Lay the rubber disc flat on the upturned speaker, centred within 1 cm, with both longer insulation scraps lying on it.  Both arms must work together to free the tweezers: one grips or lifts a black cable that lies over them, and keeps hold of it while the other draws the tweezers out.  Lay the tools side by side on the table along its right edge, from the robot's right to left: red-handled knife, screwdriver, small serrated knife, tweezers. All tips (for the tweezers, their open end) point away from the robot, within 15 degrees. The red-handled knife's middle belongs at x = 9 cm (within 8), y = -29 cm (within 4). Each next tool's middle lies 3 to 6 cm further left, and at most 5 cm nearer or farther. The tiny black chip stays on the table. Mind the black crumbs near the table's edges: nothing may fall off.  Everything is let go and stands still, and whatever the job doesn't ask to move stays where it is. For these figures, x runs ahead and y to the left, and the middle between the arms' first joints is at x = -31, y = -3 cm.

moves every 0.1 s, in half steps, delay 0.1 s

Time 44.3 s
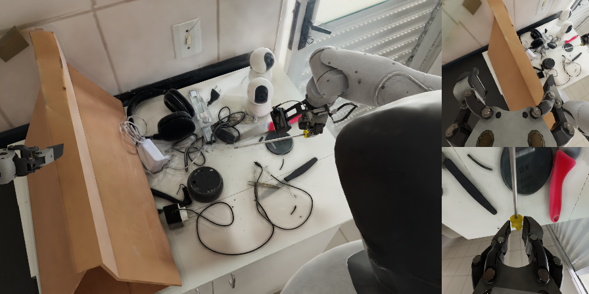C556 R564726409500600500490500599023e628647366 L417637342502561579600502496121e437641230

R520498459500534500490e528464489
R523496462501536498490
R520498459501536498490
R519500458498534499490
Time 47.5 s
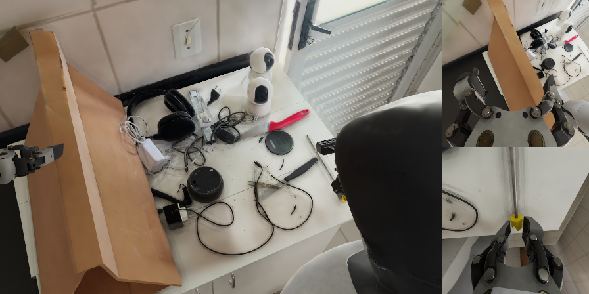C556 R582736367500600500596500529029e651636355 L417637342502561579600502496121e437641230

hold
hold
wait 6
R491460511502496501500
R482422522503494502500
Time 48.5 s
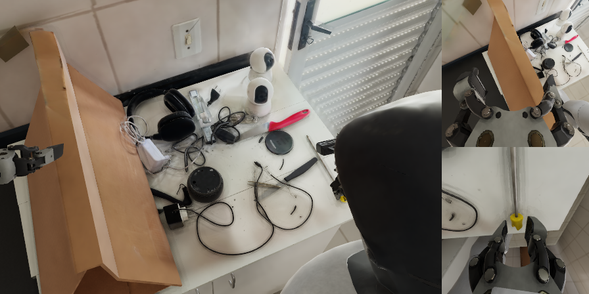C556 R582735366500600499596500530036e650635355 L417637342502561579600502496121e437641230

R463440550513488506515
R451476562515482507515
R453498558510482506509e447470510
R454500556510484506513e447474510
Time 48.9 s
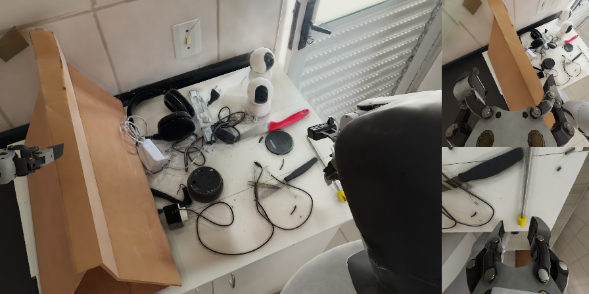C556 R575727374495600505592503539050e646629355 L417637342502561579600502496121e437641230

R456500562514484504512
R454502561514482504508
R451504557511482505513
R451502557510482506512
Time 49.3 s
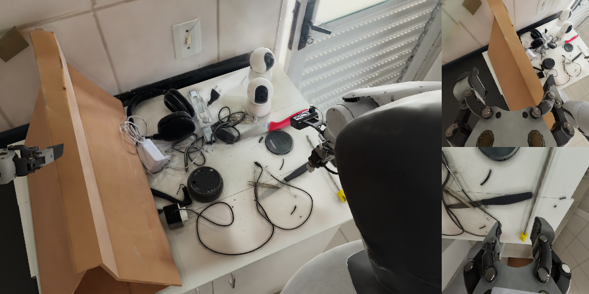C556 R565727386490599512587503550064e637627357 L417637342502561579600502496121e437641230

R452502555510482506507
R454502556511484505512
R451502557511482505512
R455502552511484505508e472524516
